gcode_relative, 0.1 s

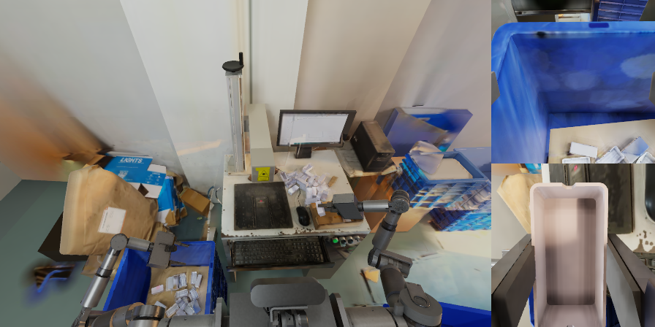R 461 -275 205, 34 77 -54, -6 -56 -83, 30. L 344 391 23, -2 -81 -58, -100 3 0, 80. Camera -74 80 1084, 69 -1 -72, -4 -100 -3

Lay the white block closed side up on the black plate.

T1 G91 G1 X-2.7 Y13.5 Z8.0 A3.9 B-0.6 C0.6 S24.1
T2 G91 G1 X0.0 Y0.0 Z0.0 A0.0 B0.0 C0.0 S79.8
